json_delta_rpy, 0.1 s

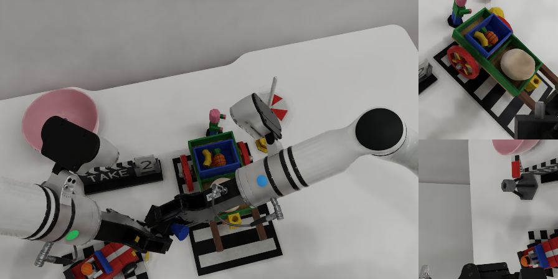R 309 85 183, 2 88 -48, 0 -48 -88, 40. L 296 111 180, 0 -49 -87, -71 -62 34, 50. Camera 111 68 804, 45 -11 -89, -25 -97 0

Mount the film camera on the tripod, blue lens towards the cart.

{"right": {"grip": 0.58}, "left": {"grip": 0.16}}
